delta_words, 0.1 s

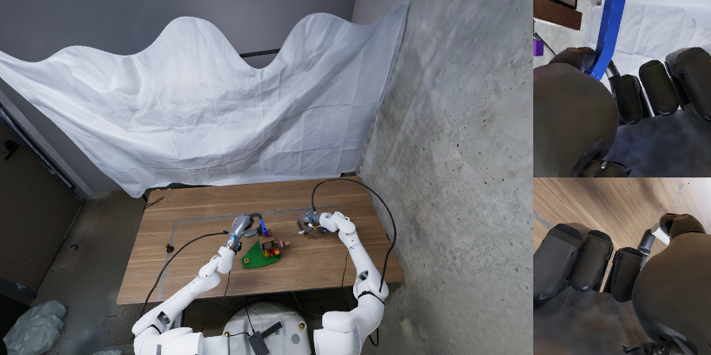R 168 1248 695, 9 99 -14, 31 -16 -94, 10, tips -64 -156 216, -65 -174 217, -31 -144 124, -10 -148 121, 4 -149 111. L -56 1058 651, 79 48 39, -29 -27 92, 12, tips -46 150 222, -45 170 222, -23 143 133, -4 147 129, 11 154 118. Camera 1311, -2 75 67, 100 3 0

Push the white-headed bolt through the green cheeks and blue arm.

R left 40 up 9 away 9 tipnear 4 cw 1 close 10m500500500r500500500l500500500 L left 1 down 2 away 1 tipaway 0 close 12t500500500i500500500m500500500l500500500
